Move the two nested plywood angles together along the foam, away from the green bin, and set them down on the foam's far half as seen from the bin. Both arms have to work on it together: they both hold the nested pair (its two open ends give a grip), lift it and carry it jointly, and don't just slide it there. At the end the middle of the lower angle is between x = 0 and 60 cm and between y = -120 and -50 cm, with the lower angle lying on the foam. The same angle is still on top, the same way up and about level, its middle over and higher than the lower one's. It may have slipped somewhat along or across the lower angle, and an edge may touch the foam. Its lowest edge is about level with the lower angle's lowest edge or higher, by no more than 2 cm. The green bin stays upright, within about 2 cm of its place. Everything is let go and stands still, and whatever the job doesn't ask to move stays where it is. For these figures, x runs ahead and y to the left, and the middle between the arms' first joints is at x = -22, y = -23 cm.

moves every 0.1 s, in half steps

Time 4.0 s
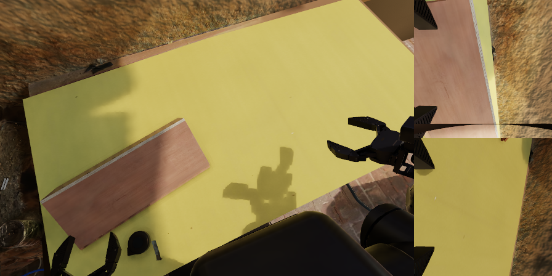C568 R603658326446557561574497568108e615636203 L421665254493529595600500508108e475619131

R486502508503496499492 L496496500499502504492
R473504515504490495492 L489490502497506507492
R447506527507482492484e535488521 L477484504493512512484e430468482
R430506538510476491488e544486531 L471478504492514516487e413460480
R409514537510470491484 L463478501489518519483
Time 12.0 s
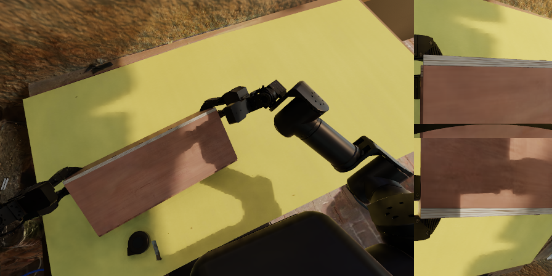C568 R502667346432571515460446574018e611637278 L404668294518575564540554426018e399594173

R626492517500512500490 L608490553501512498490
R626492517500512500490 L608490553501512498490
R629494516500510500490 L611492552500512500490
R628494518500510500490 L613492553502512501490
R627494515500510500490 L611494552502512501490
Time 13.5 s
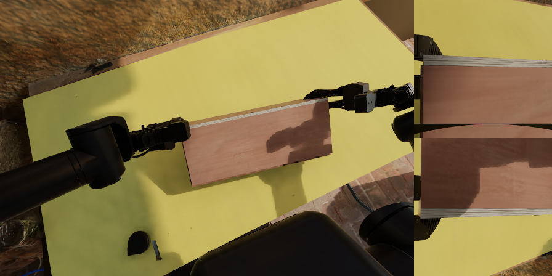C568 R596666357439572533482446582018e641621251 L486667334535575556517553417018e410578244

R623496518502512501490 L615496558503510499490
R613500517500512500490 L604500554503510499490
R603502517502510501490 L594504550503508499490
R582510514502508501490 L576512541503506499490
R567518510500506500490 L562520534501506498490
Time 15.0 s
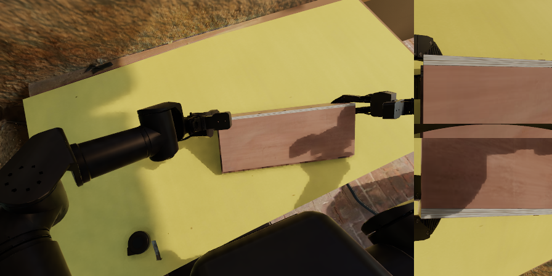C568 R625680360442572538489446584018e639619264 L515681347541575553510553416018e431591263

L499500504
hold
hold
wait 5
R501500503500502500536 L499500504502500501537
R501500503500502500536 L499500504502500501537
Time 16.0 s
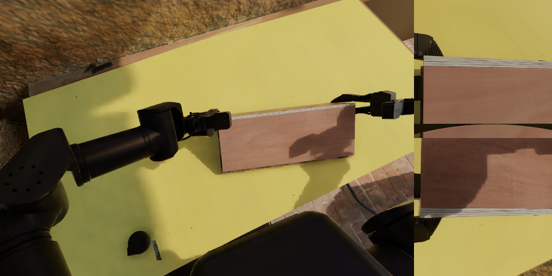C568 R625679361442571539489445583031e639619264 L514681348541574553510554417030e431592263

R503500499499502502531 L497500501500500500532
R506502496497502501514 L499500497500502500515
R511496493 L496494492500502500505
R514490490 L490488488
R528474483 L479474475
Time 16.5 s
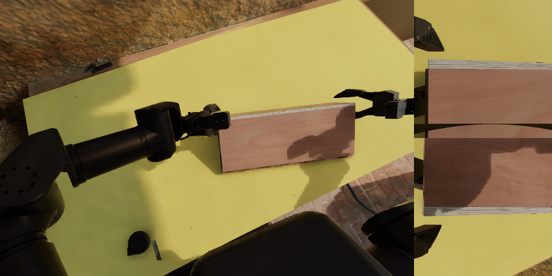C568 R627677360441571539489445583053e640618263 L513678346541574553510554417053e429590262

R541462477 L472460466e457478473
R554446471 L464440459e446466463
R558434464 L463426450
R555422467 L467414456
R547416473 L472408462
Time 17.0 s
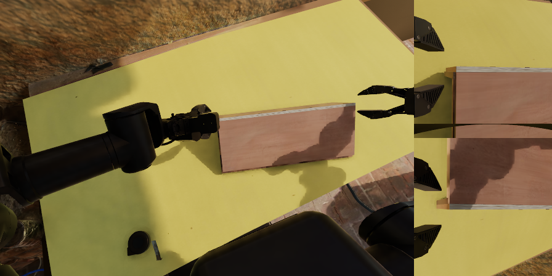C568 R638661353441571539489446583053e645612257 L504661336541574553510554416054e417580253

R532420484 L484414475
R519428490 L490424486
R509448493 L497446490
R506464496 L497460497
R503484497e509480493 L499484497
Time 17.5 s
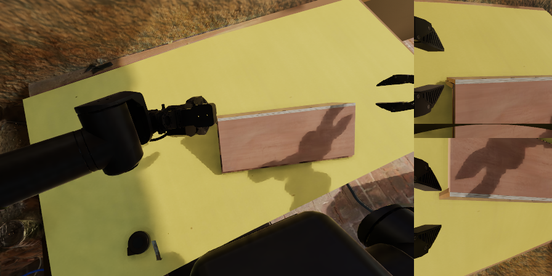C568 R641646351442571540490445583053e647608254 L502646334541574553510555417054e414572248

R503496497e507484494 L499496497
R505506493 L500504496
R503502497 L500504496
R503502497 L499504497
R503502497 L499504497
R503502497 L500504496
R503502497 L500504496
R503502497 L499504497
L499504497
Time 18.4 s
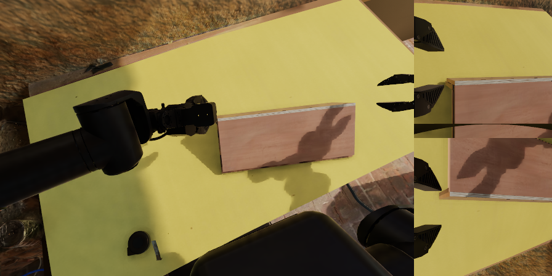C568 R641646351442571539490446583053e648606253 L502646334541574553510555417054e414572248

L499504497
L499504497
L500504496
L499502497
hold
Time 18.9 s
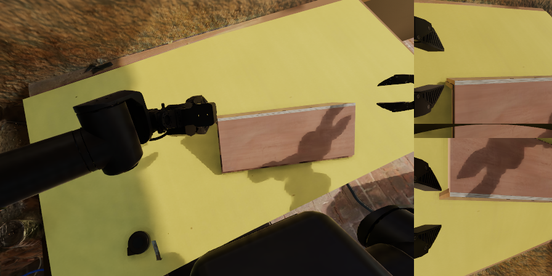C568 R641646351442571539490446583053e648606253 L502646334541574553510555417054e413572248

hold
hold
hold
hold
hold
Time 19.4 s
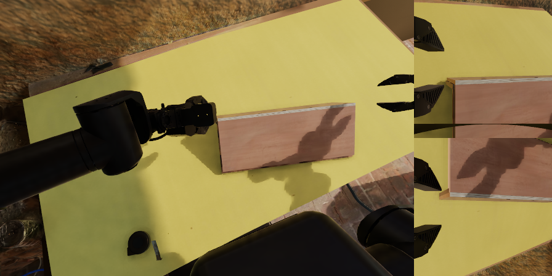C568 R641646351442571539490446583053e648606253 L502646334541574553510554417054e413572248

done
